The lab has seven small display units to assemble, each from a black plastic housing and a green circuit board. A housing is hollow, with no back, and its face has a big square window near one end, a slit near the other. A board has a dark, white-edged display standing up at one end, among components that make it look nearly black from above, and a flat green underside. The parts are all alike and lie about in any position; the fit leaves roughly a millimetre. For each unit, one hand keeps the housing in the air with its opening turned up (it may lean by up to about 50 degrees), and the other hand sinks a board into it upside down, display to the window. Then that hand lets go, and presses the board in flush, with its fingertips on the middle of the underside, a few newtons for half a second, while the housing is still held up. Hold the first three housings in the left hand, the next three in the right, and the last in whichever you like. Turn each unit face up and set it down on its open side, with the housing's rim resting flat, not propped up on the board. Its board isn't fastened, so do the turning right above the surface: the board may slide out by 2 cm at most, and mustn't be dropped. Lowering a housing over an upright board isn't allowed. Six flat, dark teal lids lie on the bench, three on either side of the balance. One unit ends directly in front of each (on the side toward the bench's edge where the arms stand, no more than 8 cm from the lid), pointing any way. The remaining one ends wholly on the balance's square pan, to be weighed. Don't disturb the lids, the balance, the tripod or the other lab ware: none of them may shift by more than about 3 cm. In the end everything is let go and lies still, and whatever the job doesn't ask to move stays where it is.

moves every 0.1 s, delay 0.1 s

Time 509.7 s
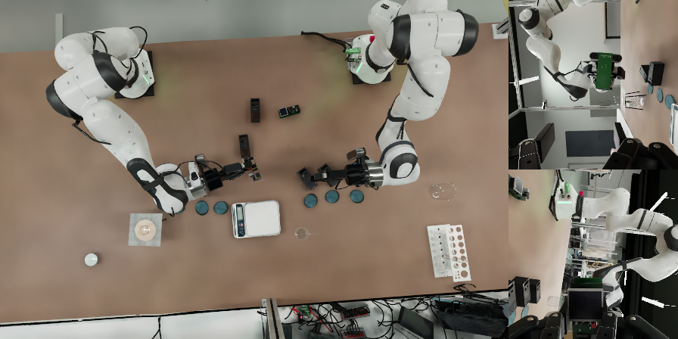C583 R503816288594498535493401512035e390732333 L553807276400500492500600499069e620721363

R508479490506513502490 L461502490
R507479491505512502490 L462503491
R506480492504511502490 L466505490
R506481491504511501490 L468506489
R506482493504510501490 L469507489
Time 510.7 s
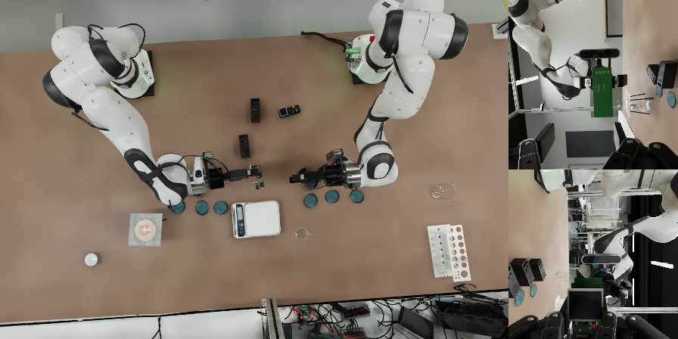C583 R508812281599500516500400501035e390727339 L534806274400500491500600499069e615722364

R502486498501505500490 L481508490e493508491
R502486498501505500490 L481508490e493508491
R502486499500505499490 L484508490
R501486500500504499490 L488507490
R500487501500504499490 L492507490
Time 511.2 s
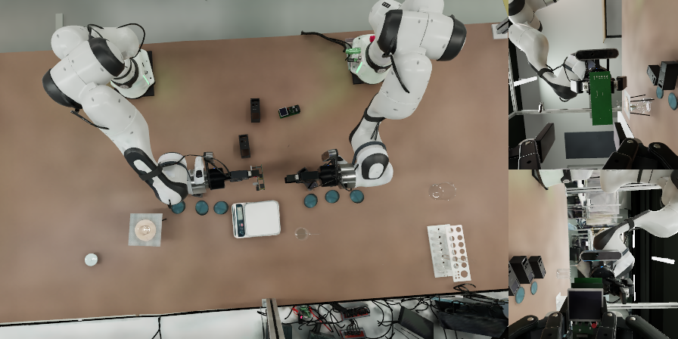C583 R509811280599500513500400500035e390727340 L530806274400500492501600499069e614722363

R500487501500503499490 L494507490
R500487501499503499490 L494507490
R500488501 L494507490
R499491501 L494507491
R498495501 L495506494
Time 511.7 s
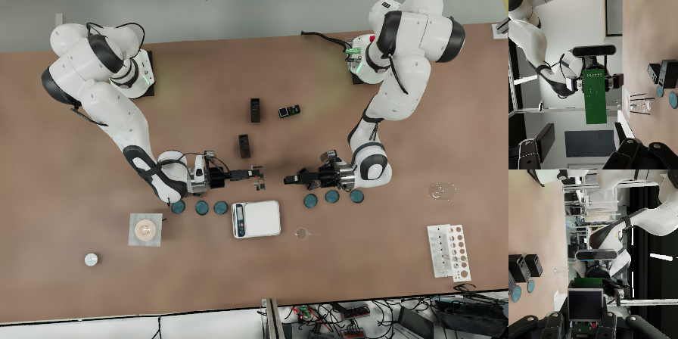C583 R509809280599500511500400500035e390725341 L529807273400500491500600499069e614723362

L497503496
R499502499
R500503498 L501498500
R500502498 L502497501
R501502498 L502497502
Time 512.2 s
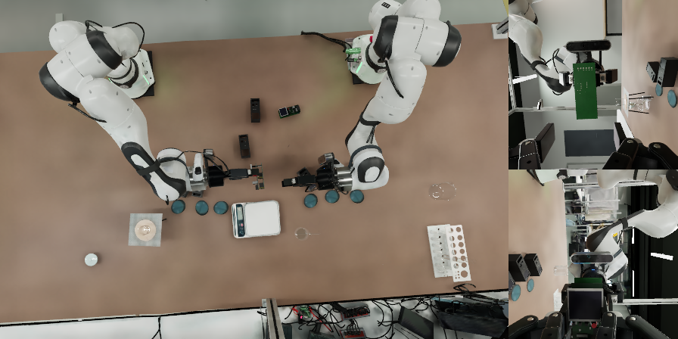C583 R508808281599500510500400500035e389724343 L528809271400500490500600500069e612725361

R502502499 L501498503
R502502499 L501498503
R502502499 L501498503
R502502499 L501498503
R501501498 L501498503
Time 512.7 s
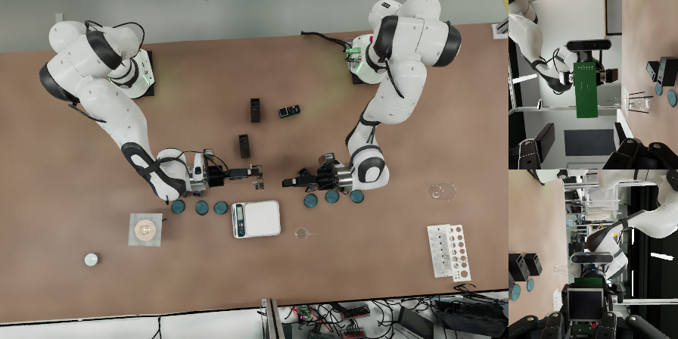C583 R508808281599500510500400501035e389724343 L528809271400500490500600500069e612725361

R501500498 L501498503
R501499498 L501498503
R502498498 L501498503
R501498499 L501498503
L501498503
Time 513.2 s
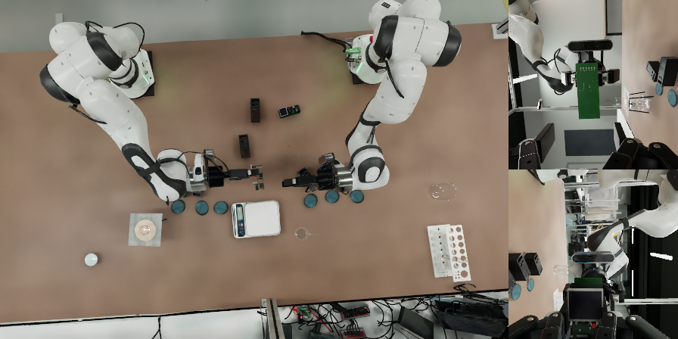C583 R509808280599500510500400501035e389725342 L528808271400500490500600500069e612725361

L501499503
L501500503
L500500503
L500500502
hold
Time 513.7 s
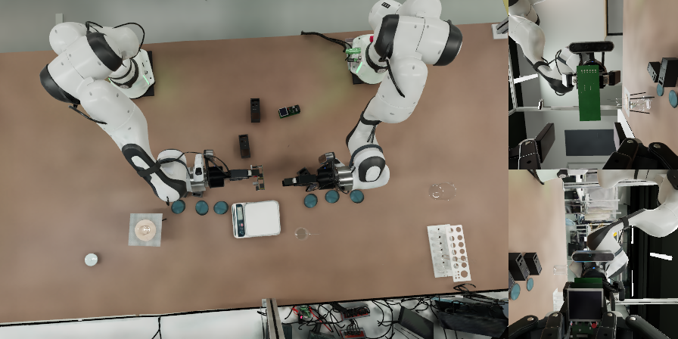C583 R509808280599500510500400501035e389725342 L528808272400500490500600500069e613724361

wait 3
L496501502
L492502505
L483502510501500499500
L475502514501500498500
L470502513
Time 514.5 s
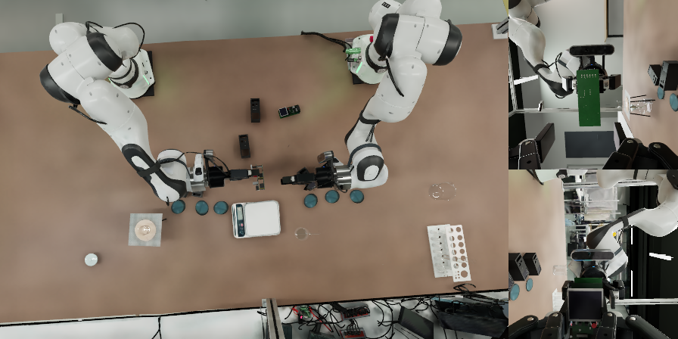C583 R509808280599499510499400501035e389725342 L526808274400499492499600500069e612724362

L470502509501498498500
L478501504501497498500
L482502499501497499500
L485502496501497499500
L486502494501496499500
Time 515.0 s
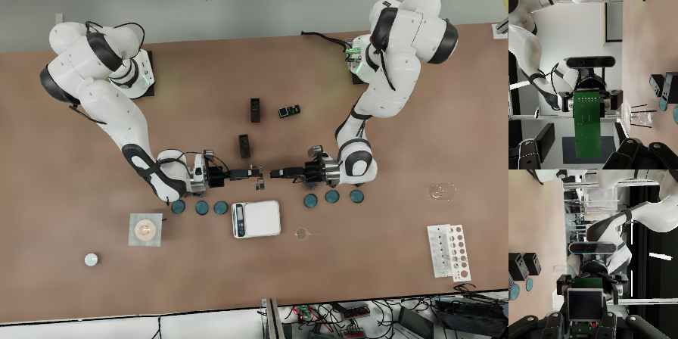C583 R509808280599499510499400501035e389725342 L517808279400501494501600501069e610724364

L489503493501496499500
L488503492501497499500
L488502491500497499500
L487502490500497499500
L487503490500497499500
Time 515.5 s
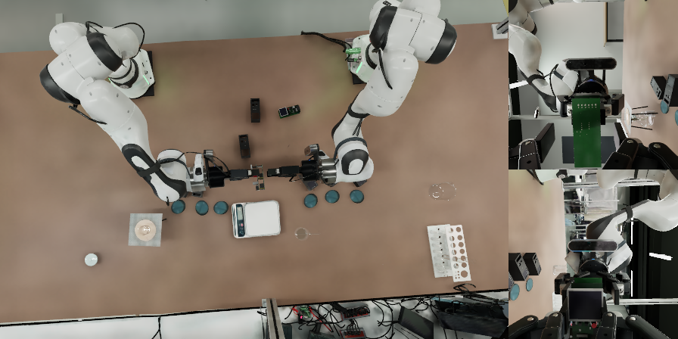C583 R509808280599499510499400501035e389725342 L514808280400500494500600502069e609724364

L487503489500497498500
L488503489500497498500
L490503488500497499500
L492503488500497499500
L493504488500497499500
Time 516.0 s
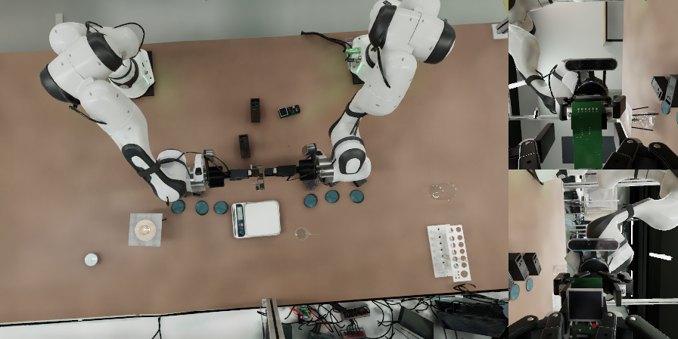C583 R509808280599499510499400501035e389725342 L512808280400501493501600501069e609724365

L494504488500497499500
L494504488500497499500
L494504490
L495505493
L496505496
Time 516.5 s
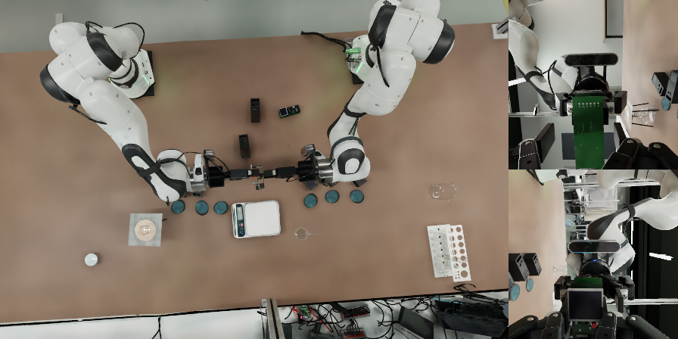C583 R509808280599499510499400500035e389725342 L511807278400501491501600501069e608724365

L498504497
L500503499
hold
hold
L501498500
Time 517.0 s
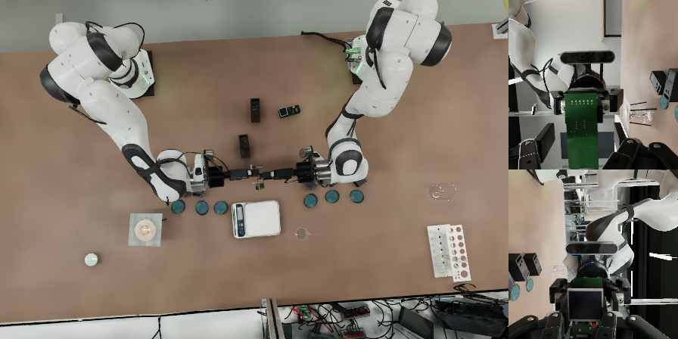C583 R509808280599500510499400500035e389725342 L510809277400502491502600501069e607725364

L501498500
L501498501
L501498501
L501498501
L501498501
L501498501
L501498501
L501498501
L501498501
L501498501
L501498501
L501498501
L501498501500500500460
L501499501500500500460
L502500501500500500460
L502500501500500500460
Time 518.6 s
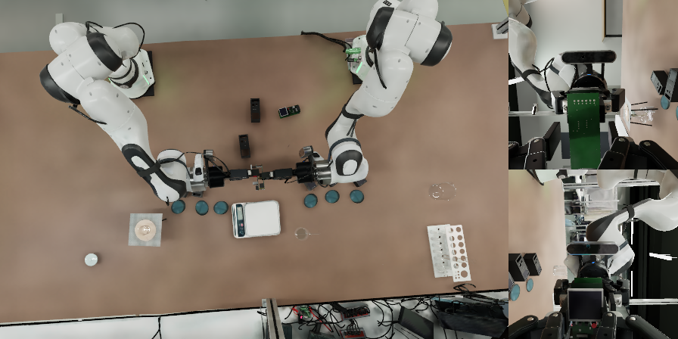C583 R509808280599500510499400500035e389725342 L510808277400501491501600501052e607725364

L502501501500500500460
L502501501500500500462
L501500501500500500465
L501500501500500500465
L501500501500500500465
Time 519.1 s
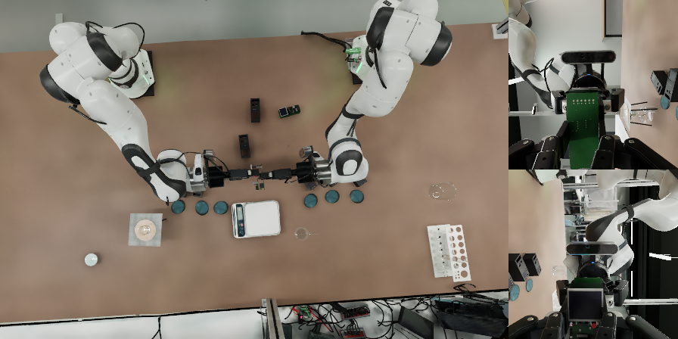C583 R509808280599499511499400500035e389725342 L510809277400502491501600502035e607725364

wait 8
R500500499500500501539
R500500499500500501539
R500500499500500501539
R500500499500500501531
R501500499500500501522
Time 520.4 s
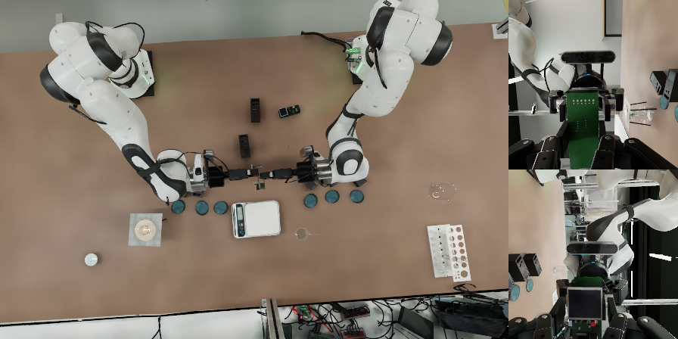C583 R509808280599499511499400500056e389725342 L511809278400502490501600502035e607724364

R501500500500500501513
hold
hold
hold
hold
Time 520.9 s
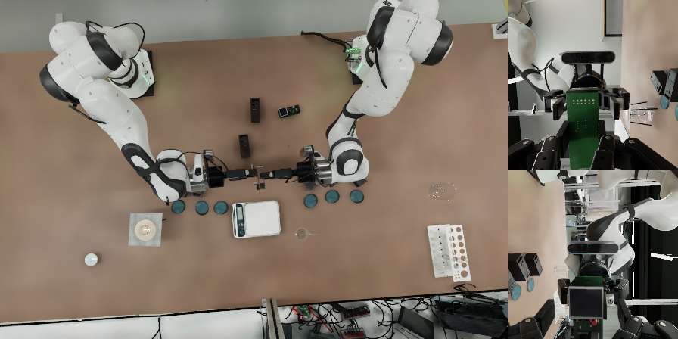C583 R509808280599500511500400500074e389725342 L510808278400501490501600502035e608724364

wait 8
R500500499
R499500499
R494500498
R489500498 L500501500
R475500496 L501498504497502497490
R462499496 L503496507494504495490
R452500499499499499500 L505492514488507491490
R446500503499498498500 L509488518484508488490
R456505514494493498500 L511486520481508485490
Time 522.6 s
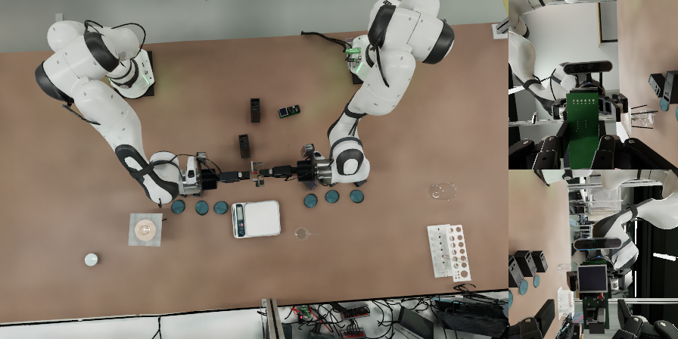C583 R500810278599502511502400501074e387724342 L510808281400505496505600494035e609723366

R467510523490488499500 L511484522479508484490
R481515530485484499500 L511484524478508484490
R491519534482482499500 L512485525478508484490
R496521532480481499500 L512487525478508484490
R498523529479481499500 L512488524479508484490
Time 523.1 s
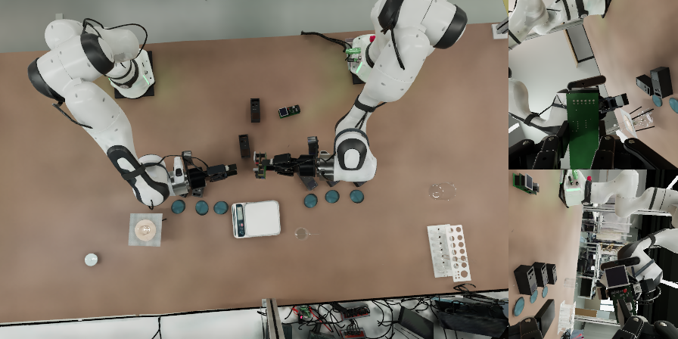C583 R490815286596508525504401515074e384723342 L512801287403523505520592467035e614717374

R499524525479481499500 L511488523478508485490
R499524522478481499500 L510489521478508485490
R498525520478482500500 L509489519478508485490
R498525517478482501500 L507490517478508484490
R498526516478482502500 L506490515477508484490
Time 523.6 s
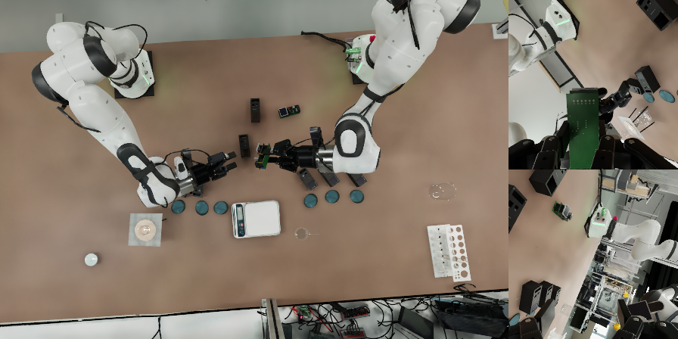C583 R489823296588521543501409541074e386725341 L514796294409542508529575441035e620713383

R498525515478482502500 L504490514477508485490
R497525514478482502500 L503490513477508485490
R496525513478482503500 L503491512477508485490
R495524512478482504500 L504491511478508485490
R494522512478482504500 L505491511478508485490
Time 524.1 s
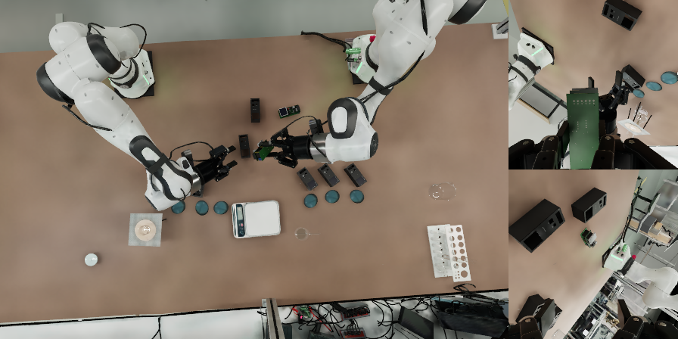C583 R488830301577538552496422563074e388725342 L513792298419558505532551420035e624710389

R493520512479482504500 L505491510479507485490
R492518512479482505500 L505491510479507485490
R491517512479481505500 L505491510479507486490
R490516512479481505500 L506492510479508486490
R490516512480480505500 L506493508482506488490
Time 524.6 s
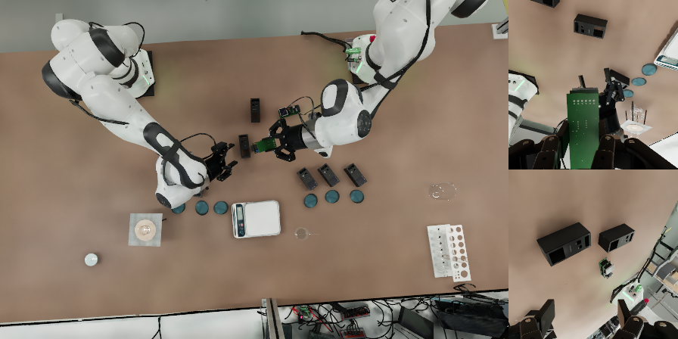C583 R486839304560560553485443581074e392724345 L514788302432573496526519405035e628709394

R489516512481480506500 L506494507485504490490
R489517513481480506500 L505497504490502494490
R488517514481480506500 L505499502493500497490
R488517515482479506500 L505501500496498499490
R487517516482479506500 L504502499497498499490
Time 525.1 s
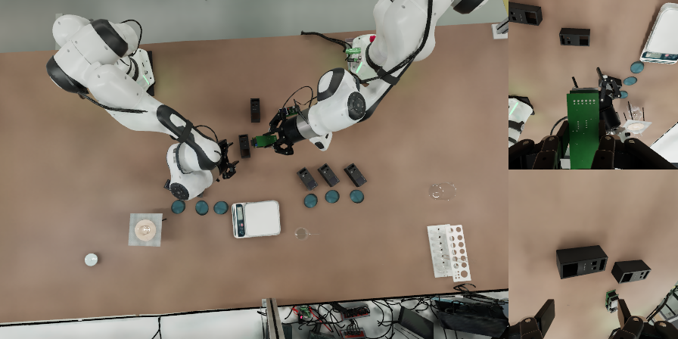C583 R485844305542578546470464588074e395722349 L514786304439579490519502402035e630709397

R487516515482479506500 L504501499498498499490
R486516515482478506500 L503500499
R486515516483478506500 L503500500
R487515517483478506500 L502500501
R487515517483478506500
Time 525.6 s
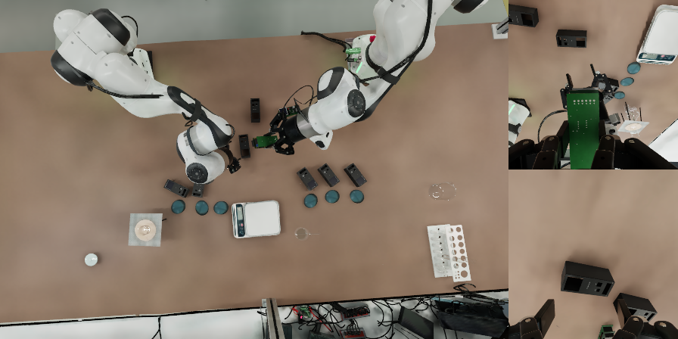C583 R485849307525591533451483585074e397720354 L515786304440579487520500402035e631709398

R487515517483478506500
R487515518483478507500
R487514518484478507500 L501500498
R488513518484479507500
R488513517483480507500
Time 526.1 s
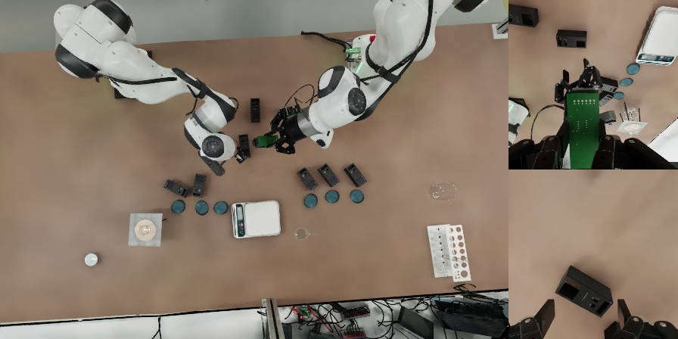C583 R486853310513598514430499571074e399719360 L515786304440579487521500402035e632709398

R488513517483480508500
R488513517483480508500
R488512517483481508500
R489512516483481508500
R489511516483481508500
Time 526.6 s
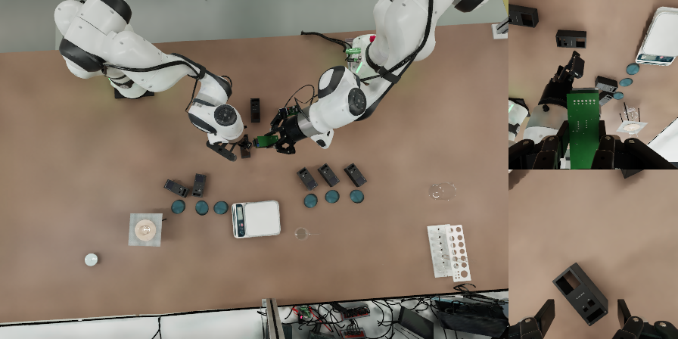C583 R488856315506599492414509550074e401718364 L515786304440579487521500402035e632709398

R490511516483481508500
R491510515483481509500
R491510515483481509500
R493510514482482509500
R493510513482482509500
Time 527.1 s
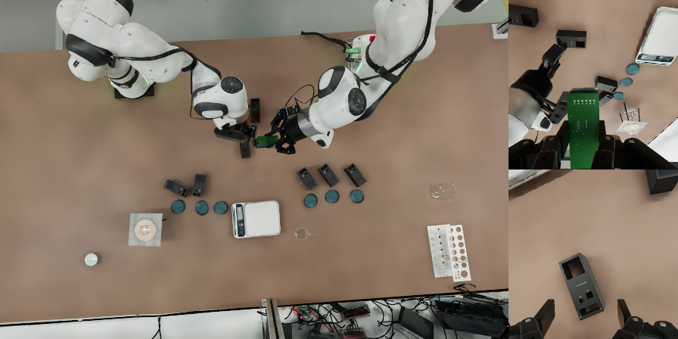C583 R491857321505595469404512523074e403718369 L515786304440579487522500402035e632709398

R493510511483483510500
R492510507485485510500
R491509503487488510500
R489510498491493508500
R489510497492494508500
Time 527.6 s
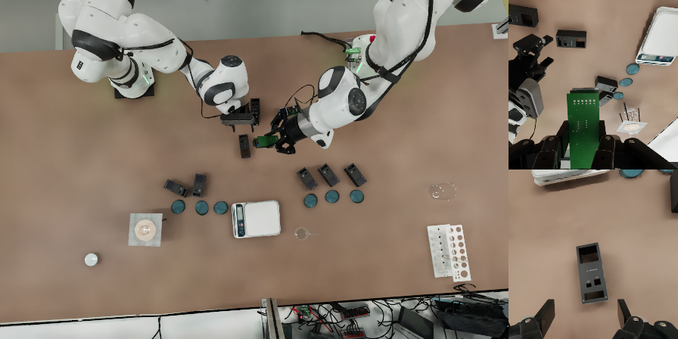C583 R494858328509588453400510500074e405718372 L515786304440579487522500402035e632709398

R489511496491493508500
R490511497490492508500
R490512498491494508500
R490511497493496508500
R490511496493497507500
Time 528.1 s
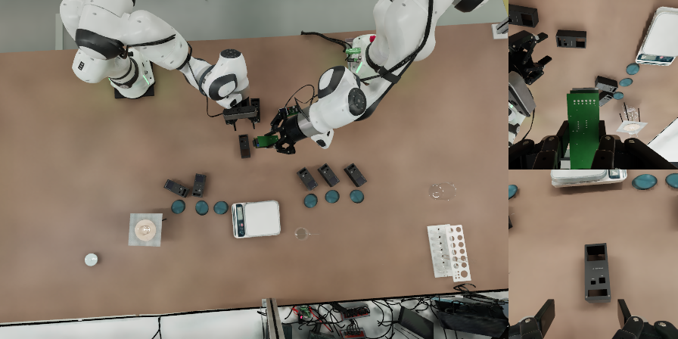C583 R495858330511584447401507490074e407718374 L515786304440579487522500402035e632709398

R490509493495498506500
R490509492496499506500
R489509491497500505500
R488509490497501505500
R488509490497501505500
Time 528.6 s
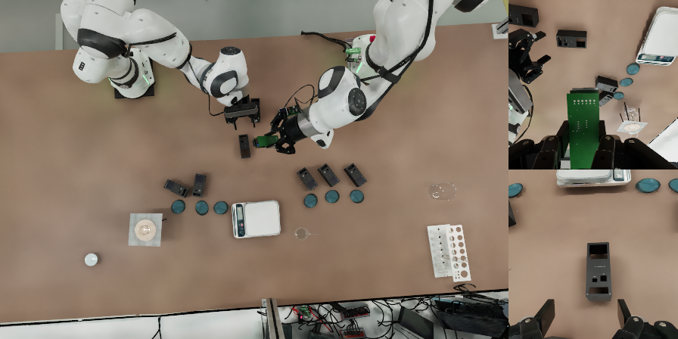C583 R495858331512583445401505486074e408719374 L515786304440579487521500402035e631709398

R488509491497501505500
R490509493498501505500
R494506496499500503500
R498503498
hold
